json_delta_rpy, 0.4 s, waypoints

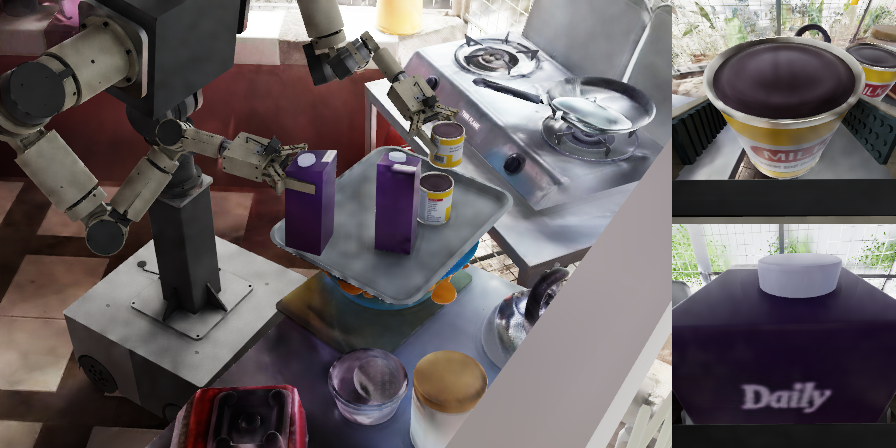R 609 -214 360, 97 21 -8, 21 -98 0, 67. L 686 177 235, 85 -32 -42, -35 -94 1, 74. Base. Camera 1343 -1302 1326, -42 65 -63, 84 54 0

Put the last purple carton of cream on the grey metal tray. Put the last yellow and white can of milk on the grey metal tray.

{"right": {"position": {"x": 1.4, "y": 23.7, "z": -3.8}, "rotation": {"roll": -0.1, "pitch": -0.3, "yaw": 1.2}, "grip": 0.35}, "left": {"position": {"x": -8.9, "y": -21.1, "z": -2.1}, "rotation": {"roll": 0.0, "pitch": 0.2, "yaw": -1.6}, "grip": 0.44}}
